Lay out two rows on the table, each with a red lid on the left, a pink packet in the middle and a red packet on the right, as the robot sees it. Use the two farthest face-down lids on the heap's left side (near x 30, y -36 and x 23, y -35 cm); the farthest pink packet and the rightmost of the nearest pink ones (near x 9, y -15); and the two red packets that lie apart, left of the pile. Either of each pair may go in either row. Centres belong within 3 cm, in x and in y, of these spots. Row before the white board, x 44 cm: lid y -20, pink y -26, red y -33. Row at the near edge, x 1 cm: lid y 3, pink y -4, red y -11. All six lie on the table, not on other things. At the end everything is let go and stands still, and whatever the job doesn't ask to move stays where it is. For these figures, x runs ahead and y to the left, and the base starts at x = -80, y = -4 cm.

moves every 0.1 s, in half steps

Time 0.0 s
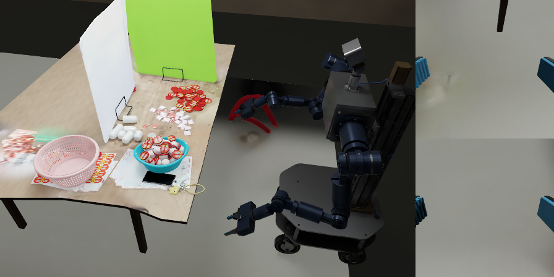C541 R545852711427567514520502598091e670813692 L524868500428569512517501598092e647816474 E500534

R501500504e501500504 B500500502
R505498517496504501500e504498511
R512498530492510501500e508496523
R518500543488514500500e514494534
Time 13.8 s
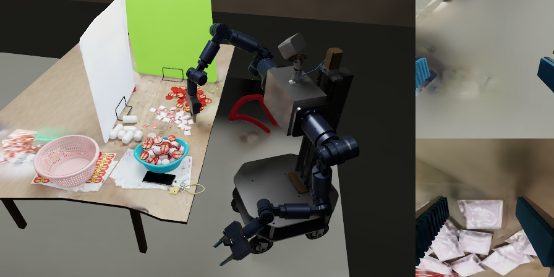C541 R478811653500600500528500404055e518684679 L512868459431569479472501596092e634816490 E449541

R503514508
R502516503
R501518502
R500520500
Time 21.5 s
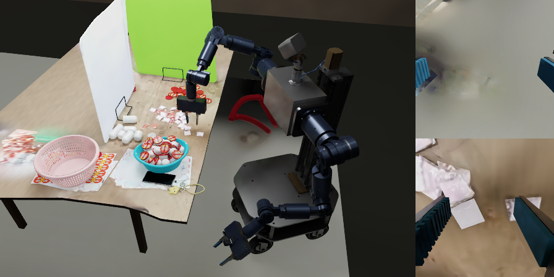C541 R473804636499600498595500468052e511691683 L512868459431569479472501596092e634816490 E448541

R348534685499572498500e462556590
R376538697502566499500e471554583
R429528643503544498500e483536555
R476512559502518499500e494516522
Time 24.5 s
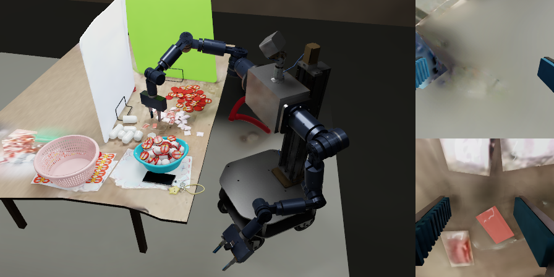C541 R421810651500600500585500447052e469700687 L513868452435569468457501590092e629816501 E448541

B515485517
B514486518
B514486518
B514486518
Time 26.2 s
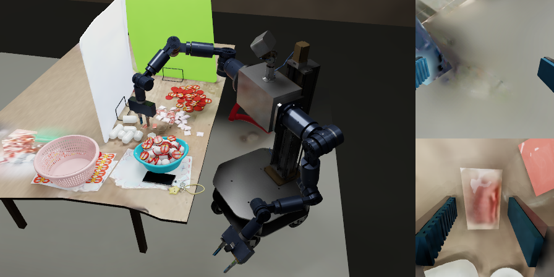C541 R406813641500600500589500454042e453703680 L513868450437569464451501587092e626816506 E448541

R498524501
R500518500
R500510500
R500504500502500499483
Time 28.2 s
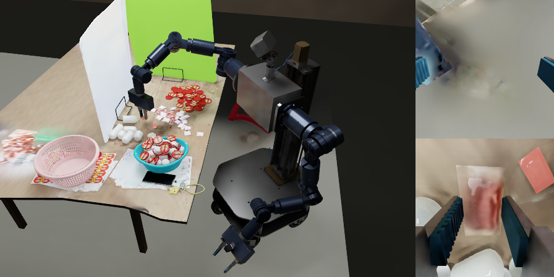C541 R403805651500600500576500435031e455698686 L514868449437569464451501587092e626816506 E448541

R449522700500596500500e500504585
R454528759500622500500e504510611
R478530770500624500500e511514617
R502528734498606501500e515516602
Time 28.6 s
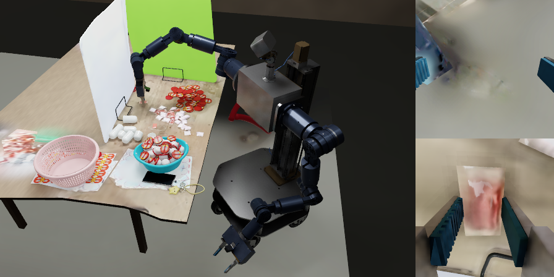C541 R397810702501600500502500400031e456700705 L514868449437569464451501587092e626816506 E448541

R511520652498568501500e513512566
R506510559500528500500e507506525
R502502510
hold
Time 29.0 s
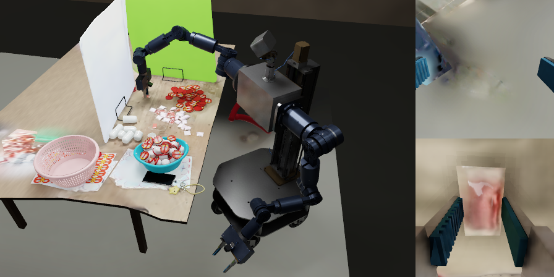C541 R398812717500600500480500402031e458701713 L513868450437569464452501588092e625816506 E448541

hold
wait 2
R500512500
R500524500
R500522500
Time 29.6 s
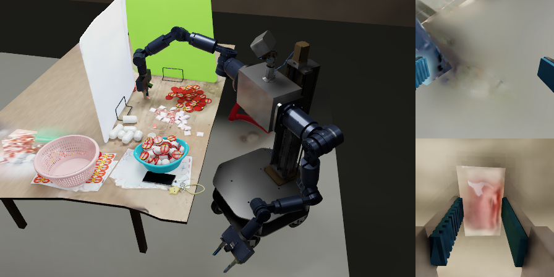C541 R398814717500600500480500402031e457702713 L513868450437569464452501587092e625816506 E448541

R500514500
R500506500500500500514
R500502500500500500508
hold
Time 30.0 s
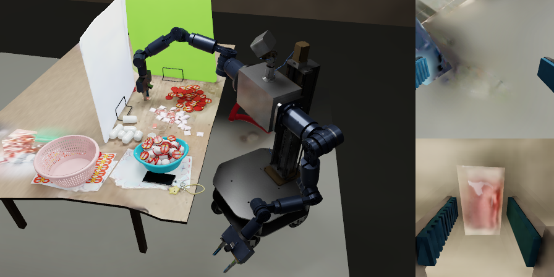C541 R398816716500600500480501402040e457703713 L513868450437569464452501587092e626816506 E448541

hold
hold
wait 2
R500488500
R500474500
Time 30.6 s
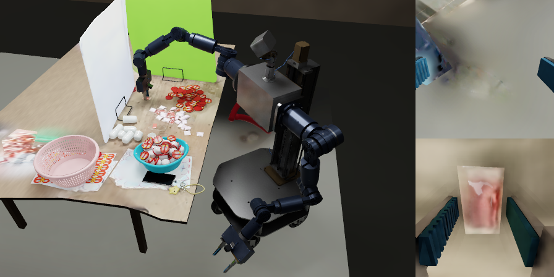C541 R398814716500600500480500402039e458702713 L513868450437569464452501587092e626816506 E448541

R518444501500484500534
R536420502500468500534
R520448500499478503517
R504484500
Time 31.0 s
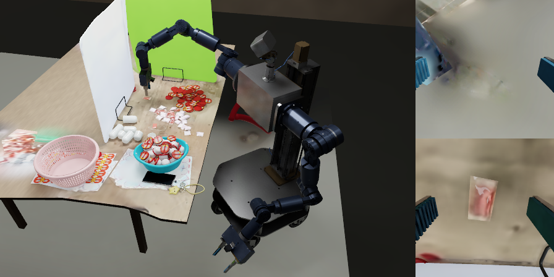C541 R402803716500600500494500400073e463694717 L513868450437569464451501587092e626816506 E448541

R500500500
hold
hold
R503500503502496499500e503498501
R516502506502486499500e509492507
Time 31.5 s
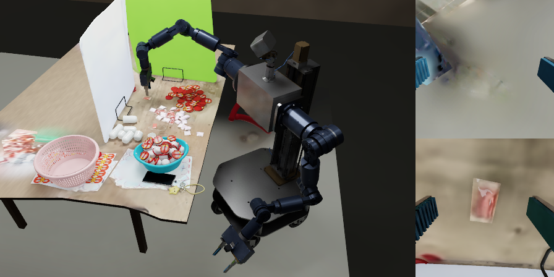C541 R403803716500600501497501400073e464693718 L513868450437569464451501587092e626816506 E448541

R532504513504472500500e520482515
R544504516504458500500e530476524
R555508516504448500500e537474530
R565512514504446500500e542474532
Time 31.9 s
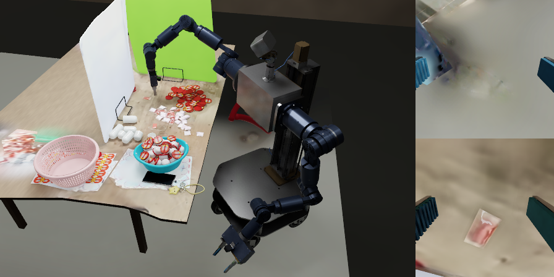C541 R414805719500600504530504405073e470689723 L513868450437569464451501587092e626816506 E449541

R571514509502442499500e545478535
R576518500497442499500e544482536
R575518492495448498500e542486532
R564516486495456498500e536492528
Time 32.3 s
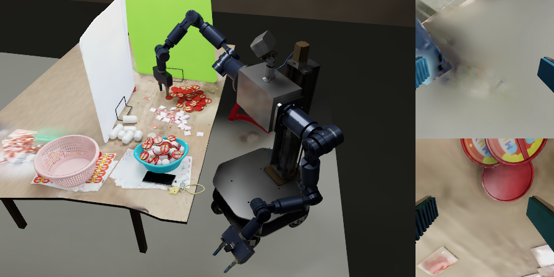C541 R430808719500600502566502425073e479685729 L513868450437569464451501587092e626816506 E449541

R550514485496466500500e527496523
R531508491496480500500e517498514
R509502496498492501500e507500506
hold
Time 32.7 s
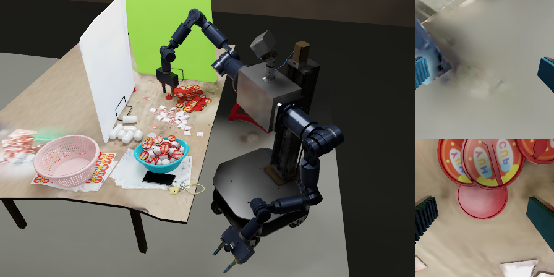C541 R435810718500600500575500434073e482684732 L513868450437569464451501587092e626816506 E449541

hold
hold
hold
R501512497500500500488
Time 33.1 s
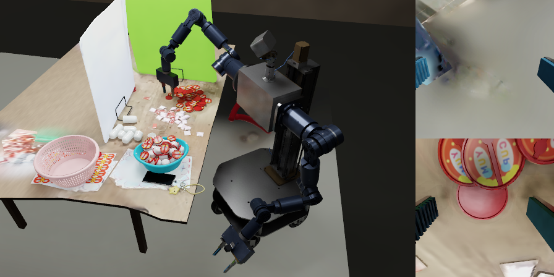C541 R435810718500600500575500434073e482684732 L513868450437569464451501587092e626816506 E449541

R500524496500500500488
R501528497500500500495
R502526499
R500518500
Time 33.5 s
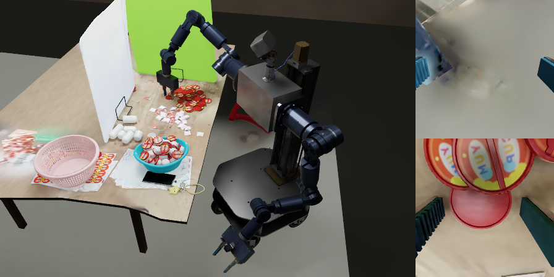C541 R435815717500600500575500434062e480686731 L513868450437569464451501587092e626816506 E449541

R501510502
R500504500500500500476
R500502500500500500476
R500502500500500500489
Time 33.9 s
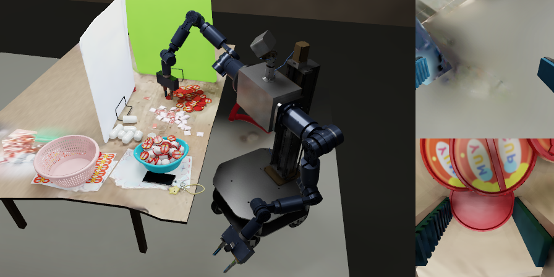C541 R435816717500600500575500434048e479686731 L513868450437569464451501587092e626816506 E449541

R500502500500500500490
R500500500500500500490
R491482489
R481464480
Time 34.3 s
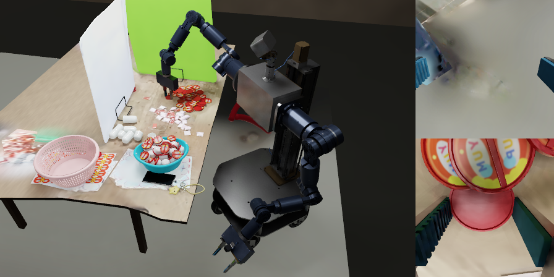C541 R434814716500600500575500434048e479686730 L513868450437569464452501587092e625816506 E449541

R467438469500516500490
R457418462500532500490
R473448477500520500490
R492488492
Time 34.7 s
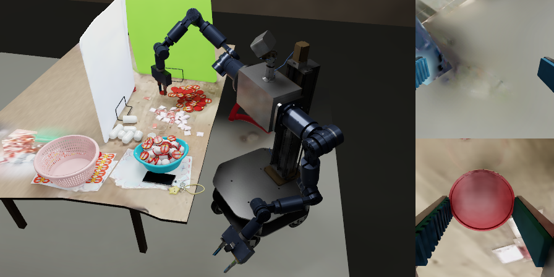C541 R427801710499600500565500424048e480681726 L514868450437569464451501587092e626816506 E449541

hold
hold
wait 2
R493498499500504500490e497502497
R471494493503512503490e485504485
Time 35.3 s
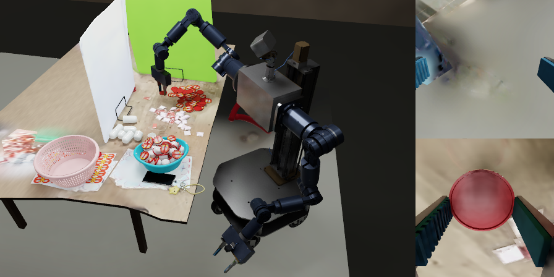C541 R426801709499600500563501422048e478682724 L514868450437569464451501587092e626816506 E449541

R443492483506522504490e468510470
R423492472507530506490e453518457
R413496459505538507490e445526448
R407504446502544506490e437538440
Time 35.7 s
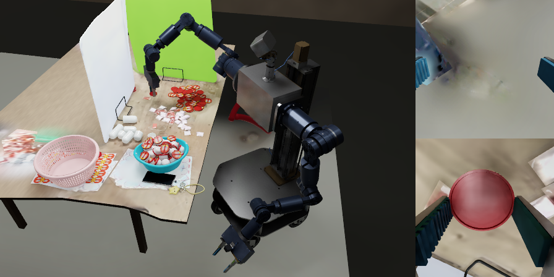C541 R409799703495600504540506409048e469686716 L513868450437569464452501587092e625816506 E448541

R414516437499550503490e434550439
R427530431496552500490e437560440
R442542436495552498490e444566446
R456548445494550496490e452566453
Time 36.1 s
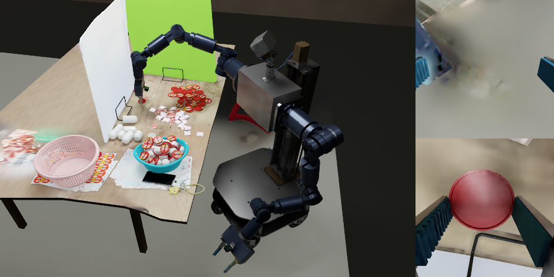C541 R394805689496600503501503400048e457698704 L513868450437569464451501587092e626816506 E448541

R472548455493544494490e462560462
R484542468495534493490e473550473
R494528481498520496490e485532485
R499512494499506498490e495512493
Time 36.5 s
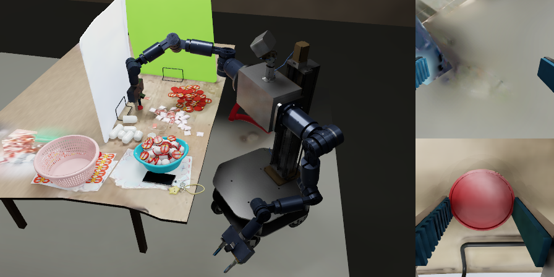C541 R390812683500600500480500402048e451707699 L514868450437569464451501587092e626816507 E448541

hold
hold
hold
hold
R500512500
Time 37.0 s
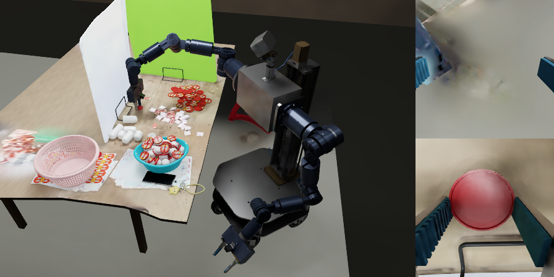C541 R390812683500600500480500402048e451707699 L514868450437569464451501587092e626816507 E448541

R500524500
R500520500
R500512500
R500506500500500500514
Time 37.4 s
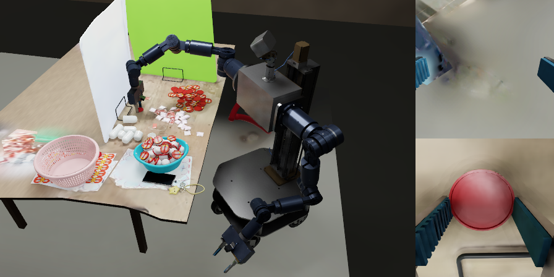C541 R391815683500600500480500402052e450709698 L514868450437569464451501587092e626816507 E448541

R500504500500500500508
hold
hold
hold
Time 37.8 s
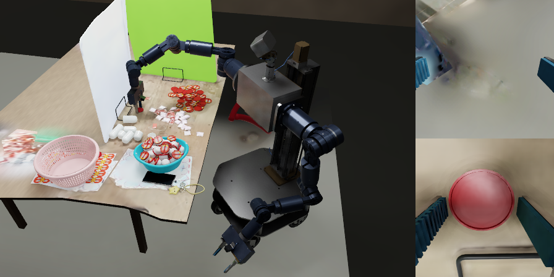C541 R391816683500600500480500402057e451708698 L514868450437569464451501587092e626816507 E448541

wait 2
R500488500
R500474500
R518444501500516500504
R535420500500532500500
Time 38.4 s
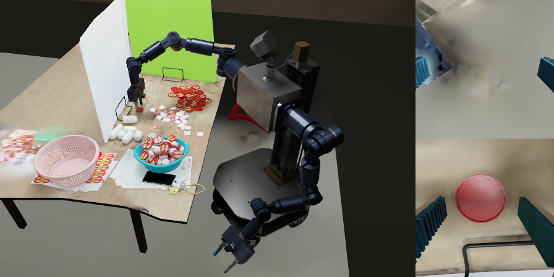C541 R393808682500600500473500404059e452704700 L514868450437569464451501587092e626816507 E448541

R522446499501520502500
R504484500
hold
hold
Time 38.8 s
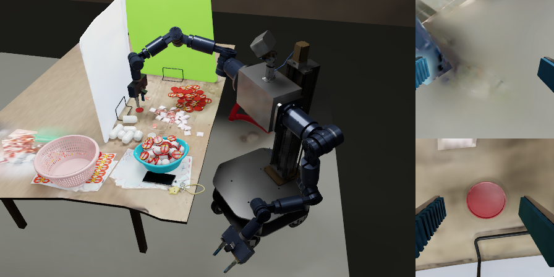C541 R395803683500600500467500406060e455699702 L513868450437569464451501587092e626816507 E448541

hold
R508504503e502498506
R525512507502506499500e508492518
R543520508503512501500e514486533
R557526506501512502500e520482541
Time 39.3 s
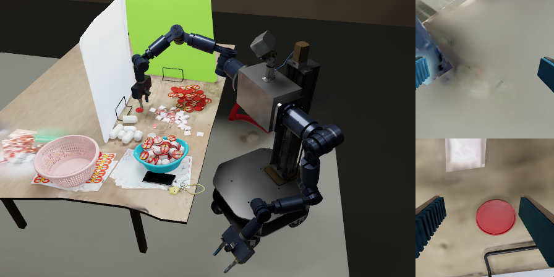C541 R401806683500600502463502407060e457697705 L514868450437569464451501587092e626816507 E448541

R565526500500510500500e523484543
R563522495497508499500e520488537
R543514493e515492524
R516504497e507496510
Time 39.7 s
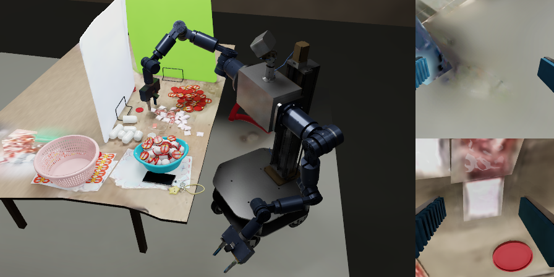C541 R413810683501600501457501410060e461694712 L513868450437569464451501587092e626816507 E448541

hold
hold
hold
hold
R497512499500502500487
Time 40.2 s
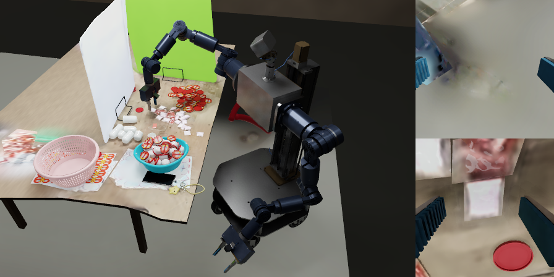C541 R413810683500600500457501410056e461694713 L513868450437569464451501587092e626816506 E448541

R496524500500504500487
R498518501500502500495
R500516500
R500522500
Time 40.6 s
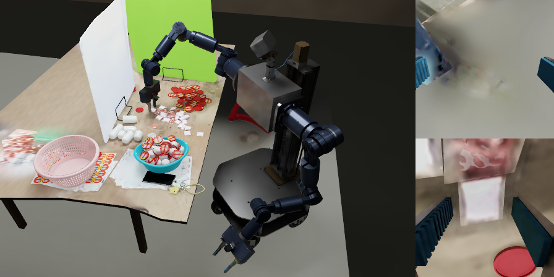C541 R413814683500600500456500410048e460696712 L513868450437569464451501587092e626816506 E448541

R500518500
R500512500
R500506500500500500485
R500502500500500500485
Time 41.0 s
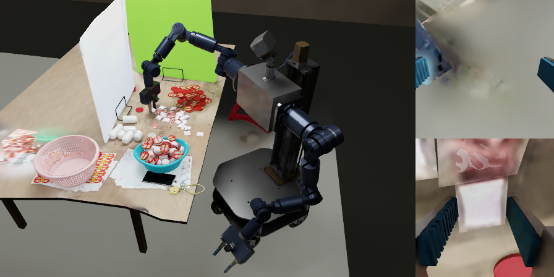C541 R413816683500600500456500410039e459697712 L513868450437569464451501587092e626816506 E448541

R499500503500500500494
R501500502500500500495
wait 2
R495490504500500500506
R488480507
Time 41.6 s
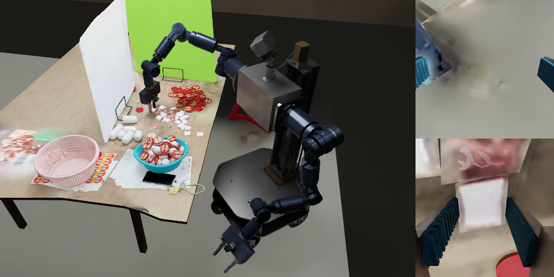C541 R412815684500600501456501410038e459696712 L513868450437569464451501587092e626816506 E448541

R474450520500518500500
R465420530500534500500
R479448518500520500500
R494488502
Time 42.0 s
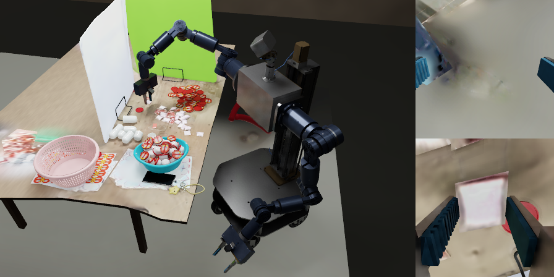C541 R407804687500600500443500418038e461694713 L513868450437569464451501587092e626816506 E448541

hold
hold
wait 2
R499502503500506500500e500502500
R498508510499522498500e498504494
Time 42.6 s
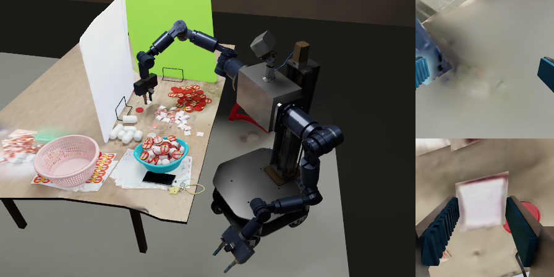C541 R407804688500600500440500420038e461694713 L513868450437569464451501587092e626816506 E448541

R495516518500540496500e492508486
R489522524502556495500e487512480
R484524529503566497500e484514474
R480522528504572498500e485516471
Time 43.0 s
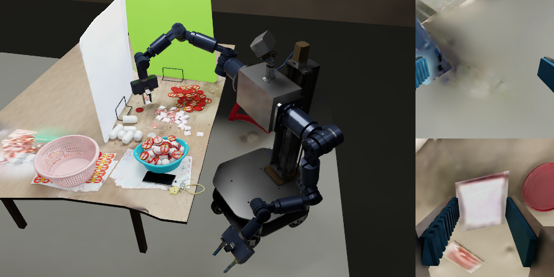C541 R404808693503600501411503454038e458697709 L513868450437569464451501587092e626816506 E448541

R474520526502574499500e485518471
R471518523501572502500e485518471
R469514520502566504500e488518472
R470508515500556504500e490516476
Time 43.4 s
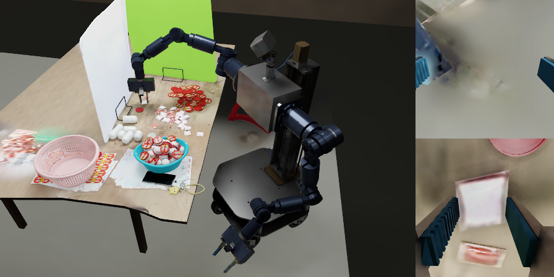C541 R398811698502600500400502505038e456700703 L513868450437569464451501587092e626816506 E448541

R474506511500540504500e493514483
R485504505501524502500e496508491
R494502501500508500500e498504496
hold
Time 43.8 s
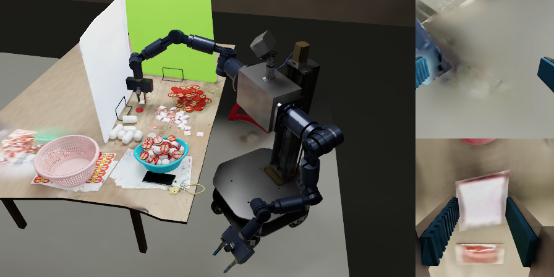C541 R395812699500600500402500520038e454702701 L513868450437569464451501587092e626816506 E448541

hold
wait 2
R503512501
R500522500
R500520500
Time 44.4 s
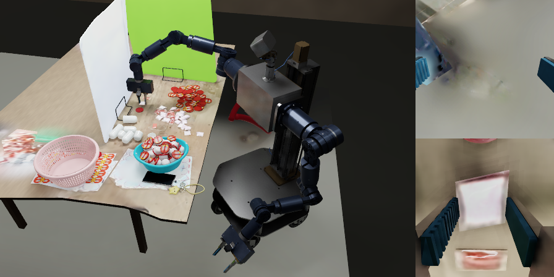C541 R395814699501600500402501520038e454703701 L513868450437569464451501587092e626816506 E448541

R500514500e497508514
R500506500500500500514e500504515
R502502504500500500508
R501502502
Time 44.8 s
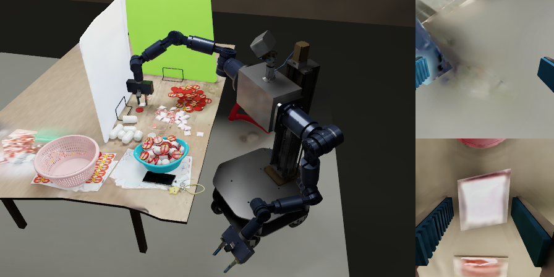C541 R395816698501600500402501519047e454704702 L513868450437569464451501587092e626816506 E448541

hold
hold
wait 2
R500488500
R500474500
